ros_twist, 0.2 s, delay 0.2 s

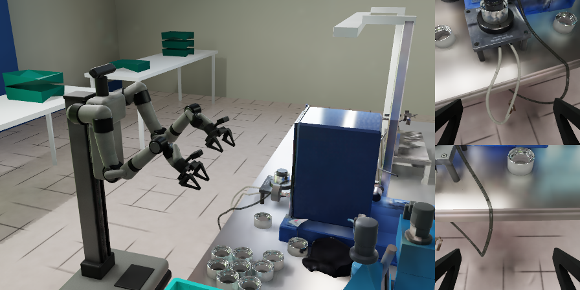R 617 -234 118, 82 -5 -57, -6 -100 0, 89. L 651 12 193, 77 -29 -57, -35 -94 0, 89. Base. Camera 1146 -1707 855, -28 90 -34, 95 30 0

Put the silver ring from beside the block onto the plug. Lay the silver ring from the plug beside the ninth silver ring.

right_twist: {linear: {x: 0.000, y: 0.000, z: 0.000}, angular: {x: 0.00, y: 0.00, z: 0.00}}
right_gripper: {position: 0.089}
left_twist: {linear: {x: 0.000, y: 0.000, z: 0.000}, angular: {x: 0.00, y: 0.00, z: 0.00}}
left_gripper: {position: 0.089}
cmd_vel: {linear: {x: 0.049, y: -0.010}, angular: {z: 0.00}}
